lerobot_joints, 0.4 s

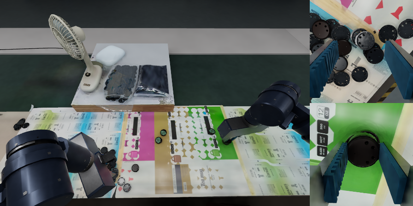R joints 157 -100 34 39 47 -93 -149, 514 -227 40, 0 0 -100, 17 -98 0, 28. L joints -114 -90 135 -114 -22 122 -2, 390 249 88, 8 -11 -99, -82 -57 0, 43. Camera 291 95 610, 59 -1 -81, -1 -100 1
{"right_j1.pos": 157.1, "right_j2.pos": -100.1, "right_j3.pos": 33.9, "right_j4.pos": 39.3, "right_j5.pos": 46.8, "right_j6.pos": -93.4, "right_j7.pos": -149.2, "right_grip.pos": 31, "left_j1.pos": -114.5, "left_j2.pos": -90.3, "left_j3.pos": 135.3, "left_j4.pos": -114.0, "left_j5.pos": -21.9, "left_j6.pos": 121.8, "left_j7.pos": -2.1, "left_grip.pos": 47}

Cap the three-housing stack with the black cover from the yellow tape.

{"right_j1.pos": 157.0, "right_j2.pos": -100.1, "right_j3.pos": 33.9, "right_j4.pos": 39.2, "right_j5.pos": 46.8, "right_j6.pos": -93.3, "right_j7.pos": -149.2, "right_grip.pos": 48, "left_j1.pos": -114.5, "left_j2.pos": -90.3, "left_j3.pos": 135.3, "left_j4.pos": -114.0, "left_j5.pos": -21.9, "left_j6.pos": 121.8, "left_j7.pos": -2.1, "left_grip.pos": 46}
